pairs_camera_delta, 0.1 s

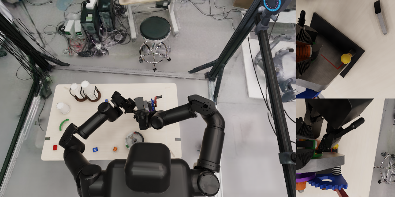R -45 91 1189, -8 -12 99, 98 -18 6, 17. L -59 81 1238, 51 30 80, 58 -81 -7, 23. Camera 1288, -1 -38 -93

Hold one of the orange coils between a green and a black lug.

R: position x=+0 y=+0 z=+0 rotation rx=-0.1 ry=+0.0 rz=-0.1 grip=-1 | L: position x=+0 y=+0 z=+0 rotation rx=-0.4 ry=+0.0 rz=+0.0 grip=+13
